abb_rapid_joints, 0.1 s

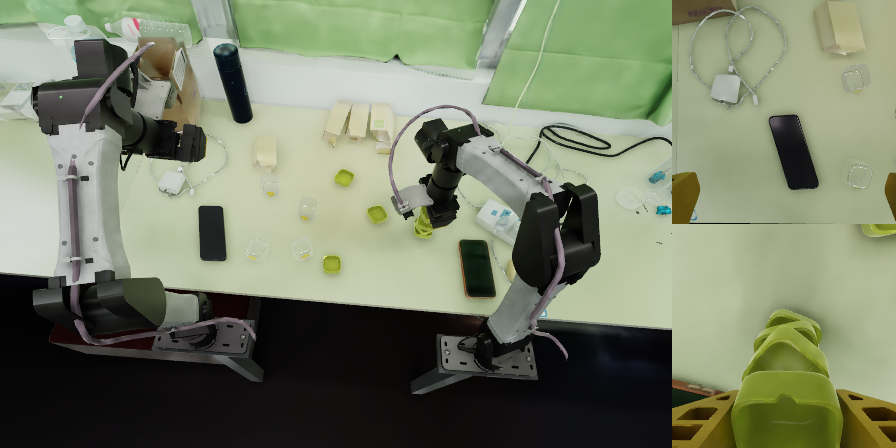R joints 24 103 81 -70 0 -86, 297 -180 93, -3 -1 -100, 94 34 -3, 43. L joints 13 76 98 -83 7 12, 274 353 305, 49 0 -87, -2 -100 -1, 94. Camera -161 25 852, 48 1 -88, 7 -100 2
T_ROB_R: MoveAbsJ [23.5,103.1,81.0,-69.5,0.3,-85.8], vmax, fine, tool0;
T_ROB_R: g_MoveTo 43.4;
T_ROB_L: MoveAbsJ [12.7,75.9,97.6,-83.1,6.5,12.3], vmax, fine, tool0;
T_ROB_L: g_MoveTo 94.0;

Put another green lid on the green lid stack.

T_ROB_R: MoveAbsJ [23.5,103.1,79.4,-68.0,0.3,-85.9], vmax, fine, tool0;
T_ROB_R: g_MoveTo 36.7;
